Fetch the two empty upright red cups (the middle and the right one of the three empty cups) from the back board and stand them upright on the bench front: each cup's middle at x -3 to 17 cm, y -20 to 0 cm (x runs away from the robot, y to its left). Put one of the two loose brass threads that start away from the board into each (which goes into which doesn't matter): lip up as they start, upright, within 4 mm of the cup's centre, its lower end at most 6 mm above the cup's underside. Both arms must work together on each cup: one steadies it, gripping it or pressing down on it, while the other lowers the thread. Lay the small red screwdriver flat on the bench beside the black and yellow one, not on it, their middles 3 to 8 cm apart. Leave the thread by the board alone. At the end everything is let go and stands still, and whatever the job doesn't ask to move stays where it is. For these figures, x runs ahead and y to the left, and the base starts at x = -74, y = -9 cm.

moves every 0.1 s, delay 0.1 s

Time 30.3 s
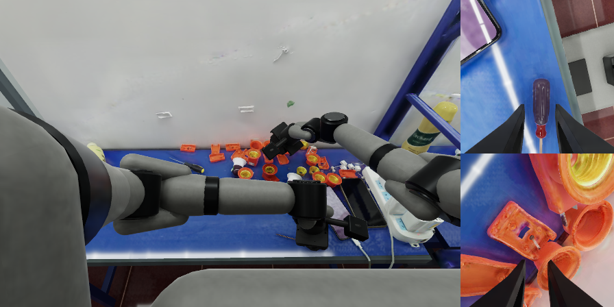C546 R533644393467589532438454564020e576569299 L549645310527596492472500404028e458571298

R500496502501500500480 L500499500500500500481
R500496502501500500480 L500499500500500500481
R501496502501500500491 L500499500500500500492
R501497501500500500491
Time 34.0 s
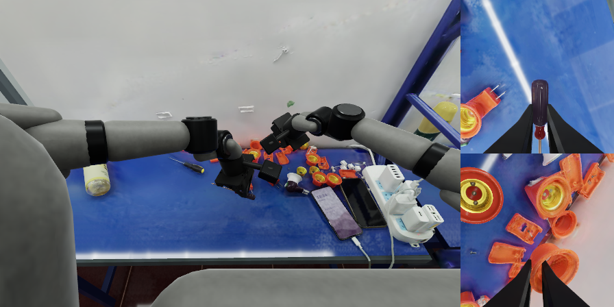C546 R531625379472589535443455569009e595564288 L503627336527596489461500408012e426543290

R503502468498506499491 L472497517500501500500
R500504459497505500491 L465496522500501501500
R503504473497505500491 L471499515
R503503474498505499492 L475498514500501501500
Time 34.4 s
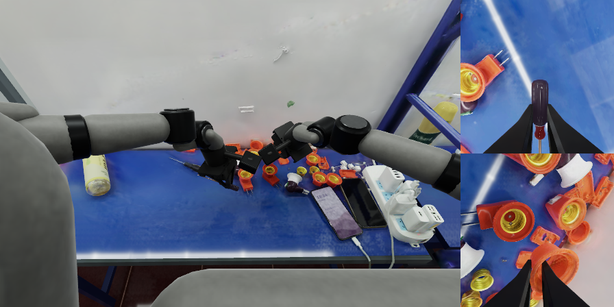C546 R531624368475590535447457573009e601562282 L493627342527596489460500408012e423541288

R502502469498506499491 L472497516
R498502460498505499491 L464497521500501500500
R503503474499504499491 L471499514
R503505475499505499491 L475502512
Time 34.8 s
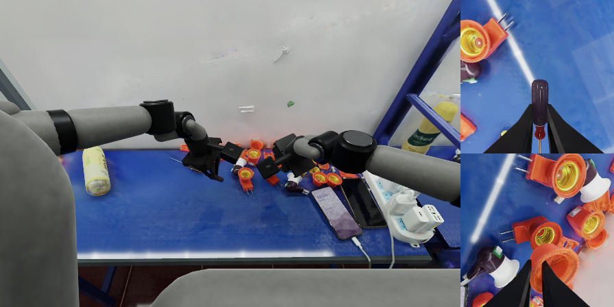C546 R530625355478591534451460577009e605560277 L482626349527596489458501409012e422540287

R503506471499506499491 L474503514500502501500
R498509461498506499491 L466504519
R500505477499504500492 L479502511
R501510482499504500492e501495498 L483509509499501500500
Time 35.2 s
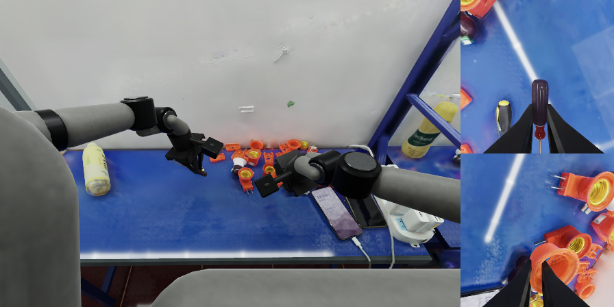C546 R530628343482593533456463582009e607559273 L471628355525596489457501410012e421541287

R501516479500506499491e499497498 L482516511499503499500
R500521471499506499491 L474522514
R500511485501504500491 L484515507
R498516487501503501491 L491518505499501500500
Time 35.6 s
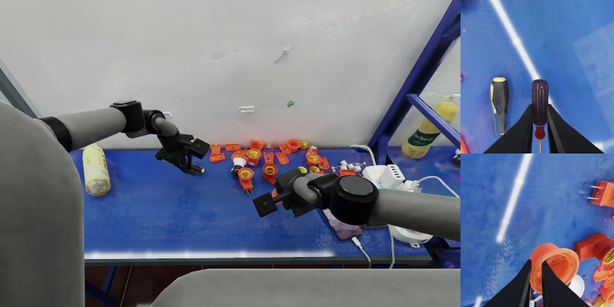C546 R531634333486594532461465585009e607560272 L462634360525596488456501410012e423546289

R498524486501503500492 L494524507
R497521486e495506501 L494520504
R498515494e496502504 L499515498
R500506506 L503509501
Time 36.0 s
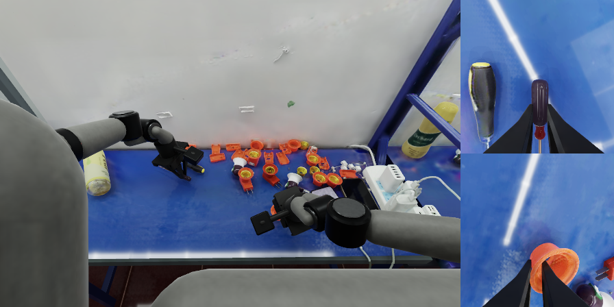C546 R530643326487594530463467587009e606563271 L459643361525596486455499411012e426552291

R500503507 L503504503
R500501504 L501500502
R498499504501501501514 L500498501501501500511
R499499504501501501510 L500498502501501500511
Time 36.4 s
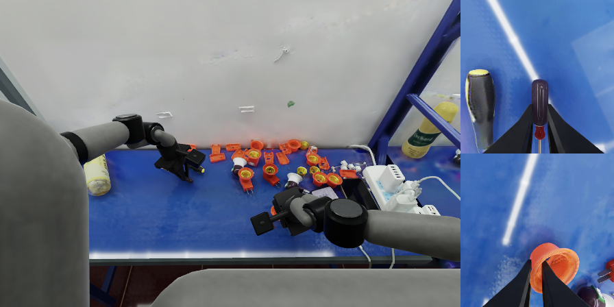C546 R531644328487594532463466587009e605563272 L460644361525596487454500411013e427553291

R499499503501500501508 L500498502500500500508
R499499502 L500498502
R500499502 L501497501e498502498
R500499502 L500497501e497502497
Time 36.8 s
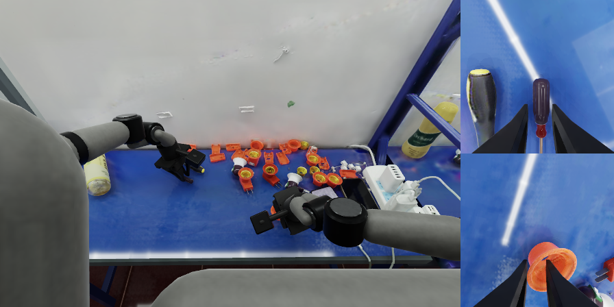C546 R530644328487594532463466586017e605563272 L459644362525596487454500411022e427553292

R500499503
R500500503
R501489499 L499487499
R502479495 L499475499
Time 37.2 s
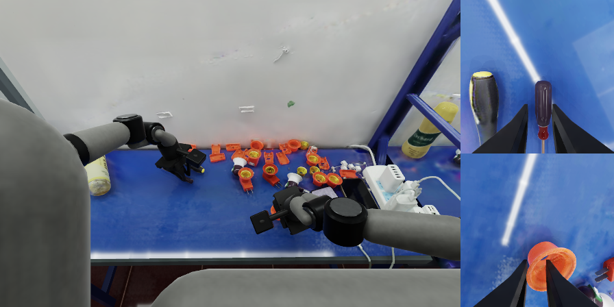C546 R531643328487594532464466587017e605562271 L460644362526596487453500412022e426554291

R507471501498503504511 L501470495500496496500
R513470511495505506511 L503469494501492493500
R520475524494507508517e510470499 L504475488501489490500
R519481525492507510512e508473501 L506479484501488488500
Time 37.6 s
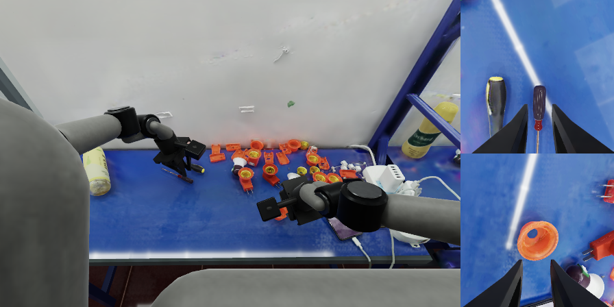C546 R533633329481594527470468590028e609556270 L463634359534593489459504409022e421549287

R516487524496505507508 L503485488500492492500
R519493527497505506500 L503489488500492493500
R516500525493506510500 L509491484500490490500
R519502526494507508500 L509493484500492490500
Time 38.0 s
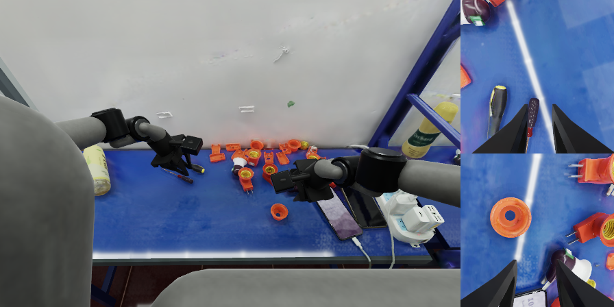C546 R539628339471594521480473594036e611550270 L467628354548588495471510405022e416544280

R518503523493506507500 L505498483499491491509
R515503523491506510500 L510498481500489489509
R515500525493506509500 L510499481499491491505
R515501524493506509500 L508500481499491492506
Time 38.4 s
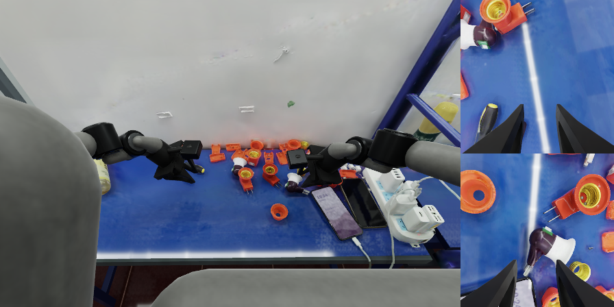C546 R547629350463592515491481598036e610551272 L471627347560580502485514402029e412542274

R513502525492505511500 L510498481500490490506
R513501524494505509500 L509499482499492491500
R513501523494505508500 L502501489499496495500
R508501521493505509500 L500498498
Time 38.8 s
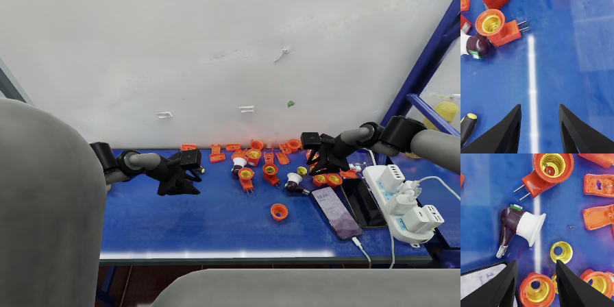C546 R554629359453588509500490600036e608555275 L474628341568573508497514401034e410541270

R510501522494505508500 L501496501
R506500514496503506500 L501497501
R499504511498502504500 L501497501
R497507509499502504500 L501497501
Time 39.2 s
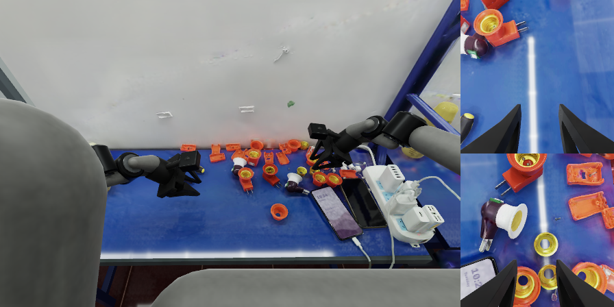C546 R558631365447584505506498600036e605559279 L474628340569572508498514401034e409541270

R496508507499501503500 L501497501
R500507506499501502500 L501496501
R499506504 L501497500
R498506503 L500498500
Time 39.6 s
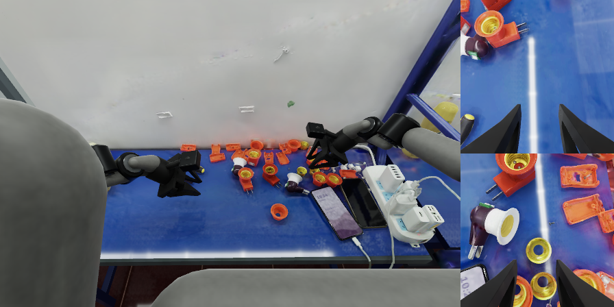C546 R556633368443582504507500600036e602563281 L475627340569572508498514401034e409541270

R497507502 L499498500
R497508501 L499498500
R498506501 L499498500
R499502501
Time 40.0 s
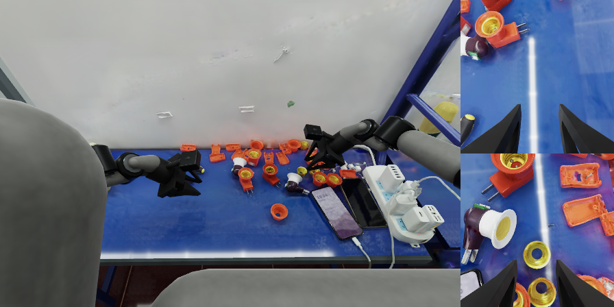C546 R555635368443582504507500600036e601564282 L475627340569572509498514401034e409541270

hold
hold
hold
hold
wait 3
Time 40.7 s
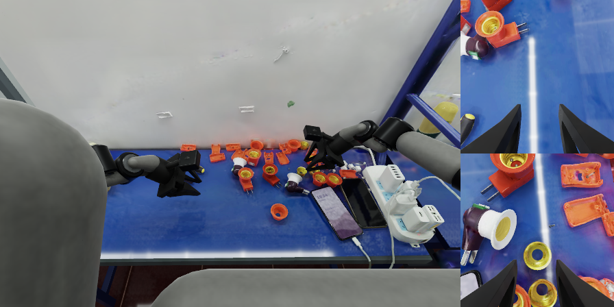C546 R555636368443582504507500600036e601565282 L475627340569572509498514401034e409541269

hold
R498506501 L505499498500498498500
R496514501 L511500495500495496500
R492517500 L522502488500492491507
R490515499 L529506481499489487507
R491509501 L532508478498488486509
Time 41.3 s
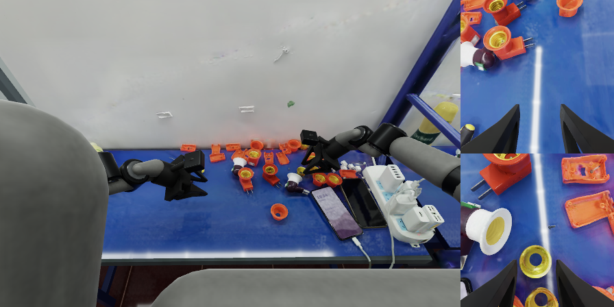C546 R554641369443582504508500600036e599568283 L481627339574565517508516402038e409542268

R493506500 L532506479499488486506
R497503499 L521503487499493491500
R499502499 L522503486499493491506
L528502485500490488506
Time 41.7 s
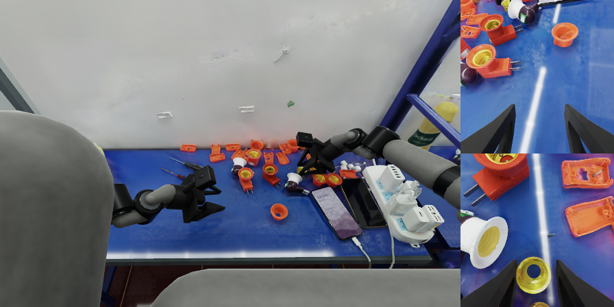C546 R552643369443582505508500600036e597569283 L490629332581552528525512404046e409548266

L525501486499493490500
R499499499500500500481 L525506483498494490506
R500499499500501500481 L528502487500490488506
R500500499500501500488 L524501488500493491500
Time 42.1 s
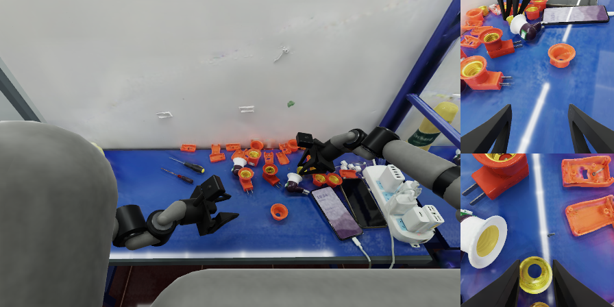C546 R552643369443582505508500600029e597569284 L498630328583542536536509407052e410554266

R500500498499500500493 L527505484499495491506
R500500498499500500493 L527504491501493491505
R500500498499500500493 L524502493500495492500
R500499498 L520507496499498496500e508523495
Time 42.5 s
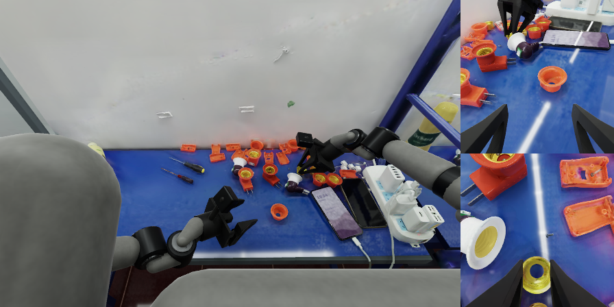C546 R552643370443582506508499600024e597569283 L510630324584528547548503413059e413565265

R500499497 L515508503e509520497
R500500497 L516507505500499499500
R500500498 L516506501
R500500498 L511507503
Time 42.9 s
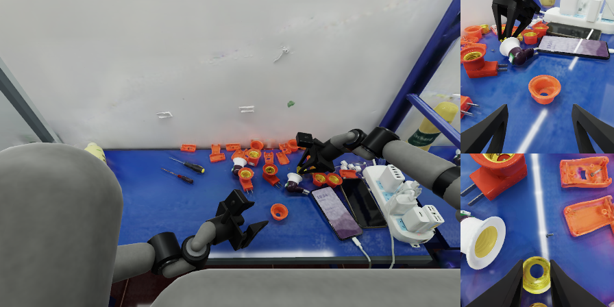C546 R552643370443582506508499600024e597569283 L516632325584526549550501413059e416572264

R500500497 L507504503
R500499497 L506503502
R500500497 L505505502
R500500497 L506505503e505510497
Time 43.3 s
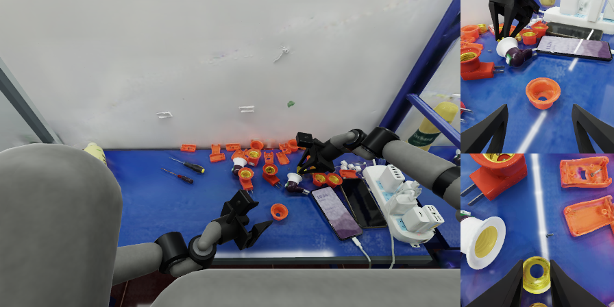C546 R552643370443582506508499600024e597569283 L518634326584525549550501414059e418575264

R500500498 L507505504e505511496
R500500498 L508504500
R500500498 L507501498
R499500498 L503501498
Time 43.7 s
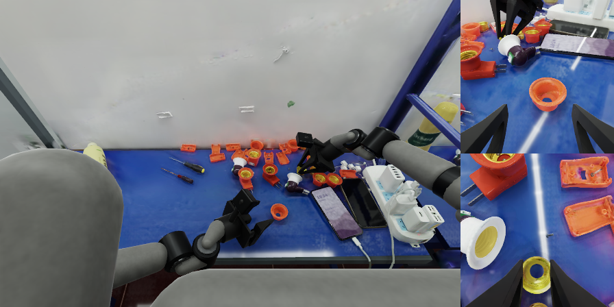C546 R552643370443582506508499600024e597569283 L519635328583526550551501414059e419578264

R499500498 L502501498
R500499498 L502501498
L502501498
L502500498
hold
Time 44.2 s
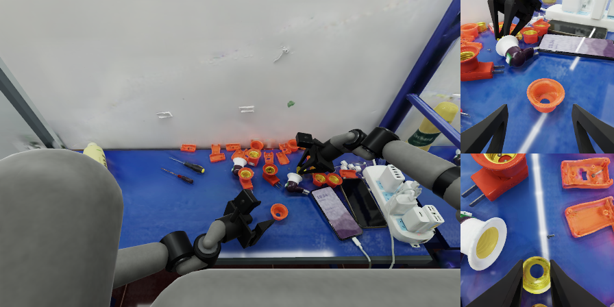C546 R551643369443582505508499600024e597569283 L520635327583526549551501414059e420578264

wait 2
R500490499 L504502501
R500481499500498500490 L508505502
R499468500501494500490 L515509505
R500459501501491500504 L520510508
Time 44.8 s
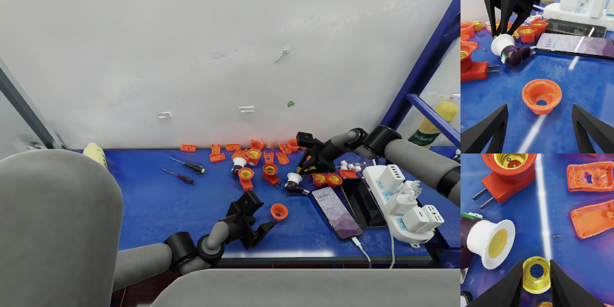C546 R551641367442582503506501600024e598568283 L523637328583526549550501413059e421580264

R499466503502493500500 L517506507
R495472495502492500490 L515503507
R489473484501488500490 L513503510e513513499
R484481474500487500504 L509502507e509510497
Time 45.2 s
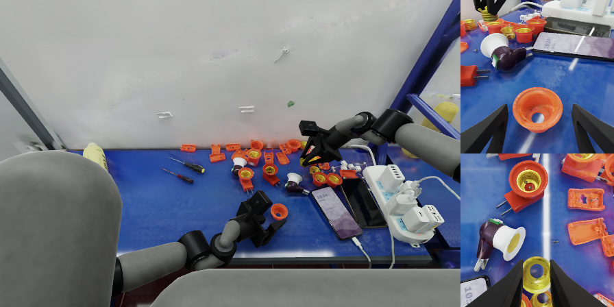C546 R550629365443582497496501600024e602562282 L529640330583526549550501413059e426585265

R483487473501490500500 L504499501
R483494473501492500490
R483496474501492500490 L499500499500500500480
R483497473501492501490 L499500499500500500480
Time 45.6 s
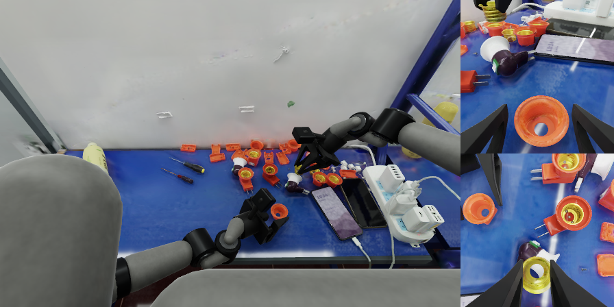C546 R543625354444582488481501598024e605558279 L531641332583526549550501414054e428588265

R482498471501492501504 L499499499500500500490
R482502471501492500500 L499499500500500500494
R482505472501491500490 L500499500500500500494
R484506475502492500490 L500499500500500500494
